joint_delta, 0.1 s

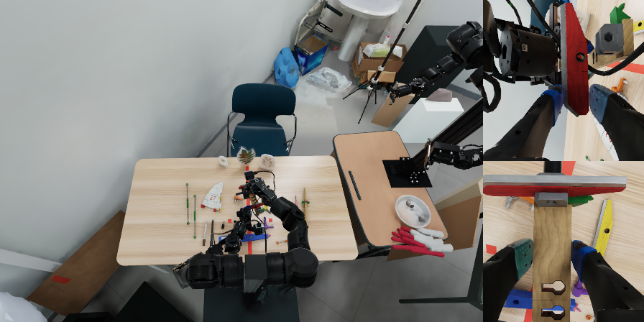R joints 60 6 -67 48 60 -23 -68, 396 -31 122, 20 8 -98, 24 -97 -3, 32. L joints -5 -28 57 120 47 -15 45, 280 -11 223, 84 -39 -36, -42 -7 -90, 23. Camera -97 46 1329, 49 -3 -87, -4 -100 1

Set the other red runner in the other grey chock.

R497497497510499489496468 L492514514487514494500477
